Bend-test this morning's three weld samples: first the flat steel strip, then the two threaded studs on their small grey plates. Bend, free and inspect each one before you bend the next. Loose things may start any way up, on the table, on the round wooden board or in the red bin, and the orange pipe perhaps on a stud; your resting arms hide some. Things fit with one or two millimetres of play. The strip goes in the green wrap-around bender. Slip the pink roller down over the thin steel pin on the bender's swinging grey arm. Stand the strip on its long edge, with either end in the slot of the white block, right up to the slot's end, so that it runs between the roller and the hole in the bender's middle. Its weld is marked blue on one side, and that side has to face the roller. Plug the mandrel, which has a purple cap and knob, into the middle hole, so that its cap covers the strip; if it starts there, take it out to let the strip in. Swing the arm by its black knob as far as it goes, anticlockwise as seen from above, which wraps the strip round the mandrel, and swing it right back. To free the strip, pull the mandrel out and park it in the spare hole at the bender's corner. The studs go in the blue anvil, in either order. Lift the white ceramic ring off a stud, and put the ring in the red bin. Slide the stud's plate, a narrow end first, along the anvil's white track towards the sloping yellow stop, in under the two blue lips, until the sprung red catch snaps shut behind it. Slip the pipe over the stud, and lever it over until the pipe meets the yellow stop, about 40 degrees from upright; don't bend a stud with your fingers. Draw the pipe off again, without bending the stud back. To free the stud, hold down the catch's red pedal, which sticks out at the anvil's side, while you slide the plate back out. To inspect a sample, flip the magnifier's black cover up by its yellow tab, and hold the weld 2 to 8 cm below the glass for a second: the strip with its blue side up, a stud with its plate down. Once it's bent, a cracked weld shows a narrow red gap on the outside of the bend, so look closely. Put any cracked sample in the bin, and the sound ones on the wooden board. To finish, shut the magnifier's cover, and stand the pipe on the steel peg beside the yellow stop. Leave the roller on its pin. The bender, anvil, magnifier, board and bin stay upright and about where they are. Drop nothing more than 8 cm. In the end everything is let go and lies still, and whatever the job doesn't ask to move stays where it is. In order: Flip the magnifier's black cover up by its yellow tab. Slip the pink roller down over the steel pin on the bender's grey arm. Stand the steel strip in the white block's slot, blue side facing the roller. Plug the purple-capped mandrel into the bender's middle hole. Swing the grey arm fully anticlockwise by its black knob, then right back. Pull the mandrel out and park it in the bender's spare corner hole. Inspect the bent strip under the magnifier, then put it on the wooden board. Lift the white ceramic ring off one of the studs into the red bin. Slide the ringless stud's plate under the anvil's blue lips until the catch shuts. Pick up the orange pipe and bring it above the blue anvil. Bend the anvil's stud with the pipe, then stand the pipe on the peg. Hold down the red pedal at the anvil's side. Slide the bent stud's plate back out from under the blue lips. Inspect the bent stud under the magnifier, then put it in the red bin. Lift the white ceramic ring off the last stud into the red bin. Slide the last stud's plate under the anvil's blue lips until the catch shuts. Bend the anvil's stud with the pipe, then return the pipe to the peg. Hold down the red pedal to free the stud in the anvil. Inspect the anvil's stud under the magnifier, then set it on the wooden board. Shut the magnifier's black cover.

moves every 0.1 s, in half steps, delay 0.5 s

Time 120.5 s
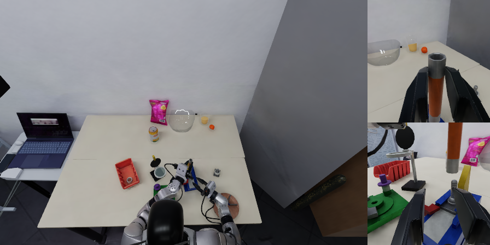C549 R524747361423492563563501578031e562737288 L518723379548501587587499452018e460739315

R545504494508510484500
R538504494505508486500
R535506494505508486500
R537508493505508486500
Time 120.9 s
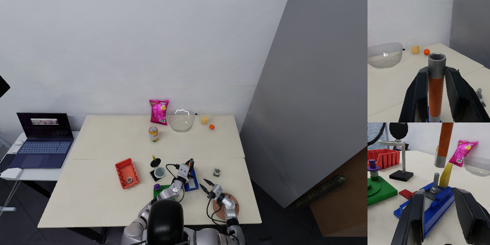C549 R533747360426496567567487573031e564735285 L518723379547500588588500453018e461739315

R534506495503508488500
R531504495503506490500
R528506494501506492500
R526506496501506492500
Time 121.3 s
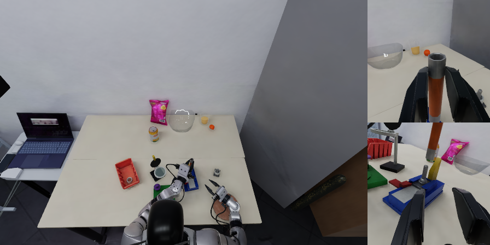C549 R540747359429499571569476569031e565734284 L518722379547500588588500453018e461739315

R526506496503506490500
R524504495501506492500
R518504497501504494500
R510504497
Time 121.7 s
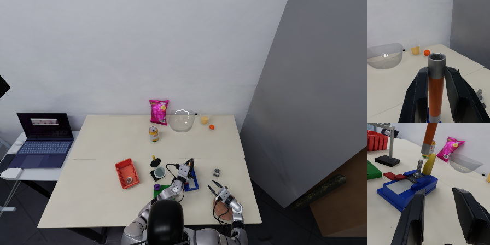C549 R544748358431500572569471566031e565733284 L518722379547500588588500453018e461739315

R510502497
R509502499
R509502499
R507502500
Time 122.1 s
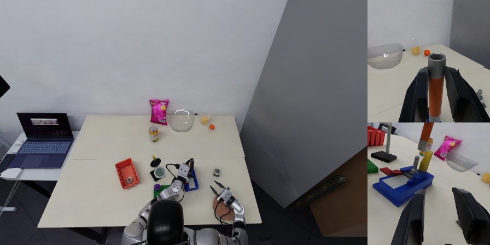C549 R546748358432501573569468565031e565733284 L518722379547500588588500453018e461739315

R504502499
R504502499
hold
hold
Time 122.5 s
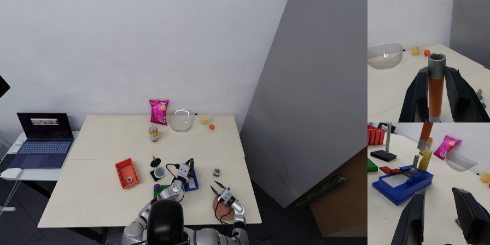C549 R547748358432502574569467564031e565733284 L518722379547500588588500453018e461739315

hold
hold
L497506500
L494510499
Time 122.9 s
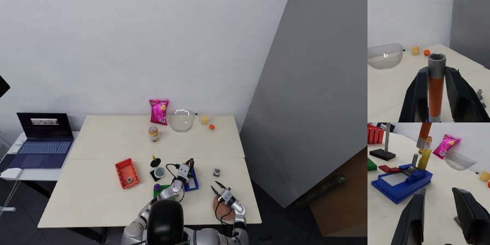C549 R548749358433502574570467564031e565733283 L518722379547500588588500453018e461739315

L494512499
L494518499
L493518498
L493518500
L494516499
L497516500
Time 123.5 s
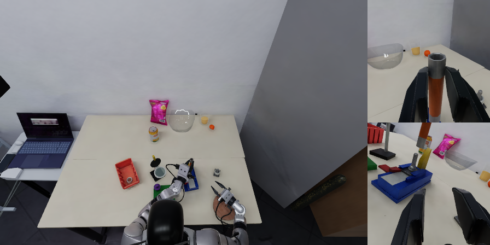C549 R548749358433502574569467564031e565733283 L517723379547499588588500453018e461739314

L497520500
L500522500
L500524500
L500524500
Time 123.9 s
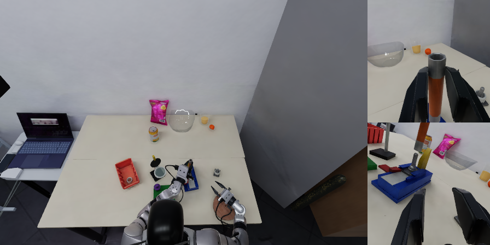C549 R548749358433502574569467564031e565733283 L516725379547499588588500453018e460740313

L497524500
L497530500
L497536500
L497536500
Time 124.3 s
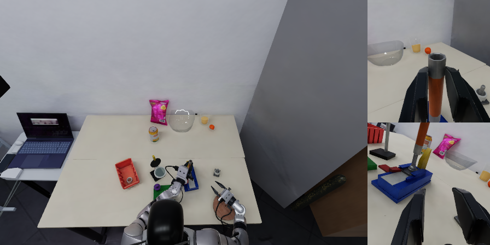C549 R548749358433502574569467564031e565733283 L516727379547498588588500453018e459741312

L497520500
L498522501
L498522501
L497522500
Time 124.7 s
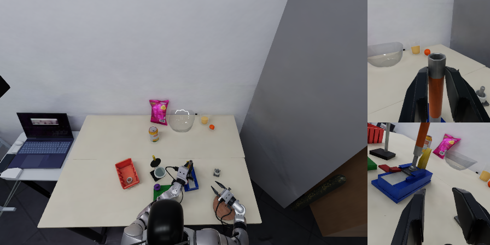C549 R548749358433502574569467564031e565733283 L516730379547499588588500453018e459742312

L499522498
L499522498
L497516500
L499510498
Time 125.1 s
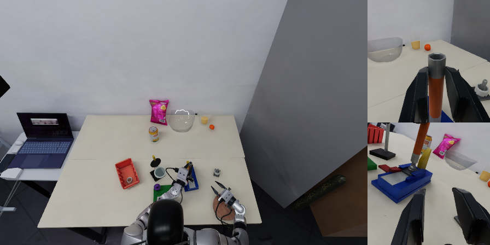C549 R548749358433502574569467564031e565733283 L516732379547499588588500453018e459742311

L499508498
L499508498
L499506498
L499506498
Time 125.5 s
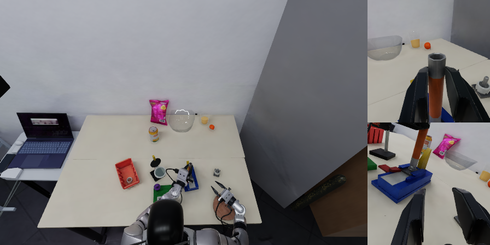C549 R548749358433502574569467564031e565733283 L516735379547499588588500453018e459743310

L499506498
L499506498
L497506500
L498504501
L498504501
L498504501
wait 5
L499500506494500499490
L495500511488500497490
L495502516482500496490
L493502518481498494490
L495502516482498496490
L495504516482498496490
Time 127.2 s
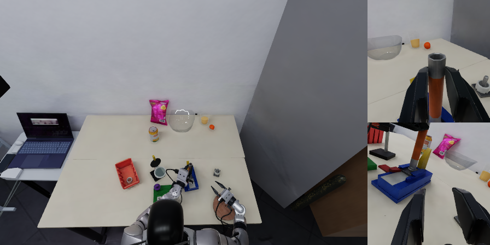C549 R548749358433502574570467564031e565733283 L517735379548499588588500452018e459743310

L496504518481498494490
L495504516484498495490
L495504516484498495490
L495506516482500496490
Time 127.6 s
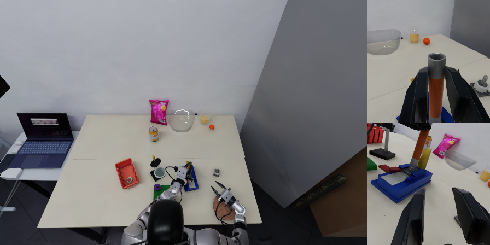C549 R548749358433502574570467564031e565733283 L516735381548507588588494452018e460741312

L496504515482500496490
L495506516482498496490
L495506516482498496490
L496506515484498495490
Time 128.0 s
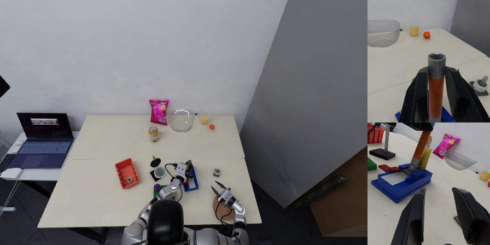C549 R548749358433502574570467564031e565733283 L515736384548514587588487454018e461740314

L495506516484498495490
L495508516482498496490
L496508515482500496490
L496508515482500496490
